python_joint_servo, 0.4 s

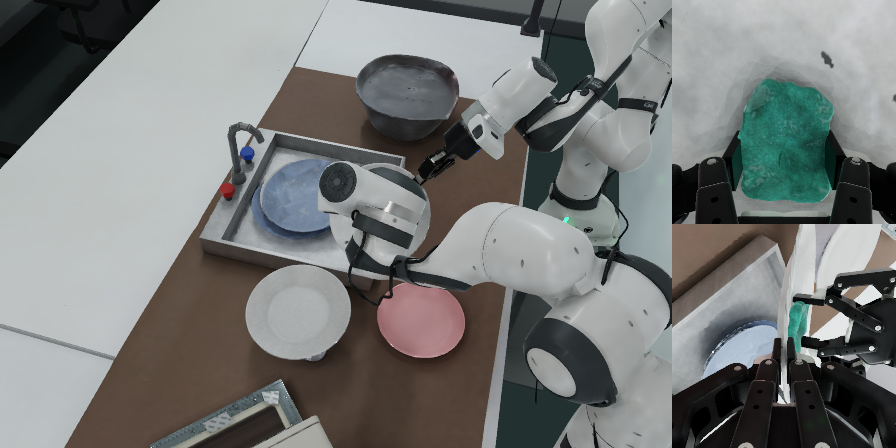R joints 45 -34 -8 -155 -31 165 -87, 390 -82 268, 57 38 -73, 27 76 60, 7. L joints -23 2 -16 -115 -41 126 -64, 449 -35 215, -13 -59 -80, 80 -54 27, 57. Camera 301 799 1192, 19 -60 -77, -96 -29 0
right.servo_j([0.786, -0.587, -0.136, -2.711, -0.547, 2.877, -1.519])
right.gripper.move(0.007)
left.servo_j([-0.408, 0.043, -0.275, -2.006, -0.723, 2.200, -1.109])
left.gripper.move(0.057)

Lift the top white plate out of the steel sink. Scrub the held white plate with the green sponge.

right.servo_j([0.787, -0.587, -0.136, -2.710, -0.548, 2.880, -1.518])
right.gripper.move(0.000)
left.servo_j([-0.401, 0.040, -0.271, -2.031, -0.777, 2.211, -1.062])
left.gripper.move(0.017)
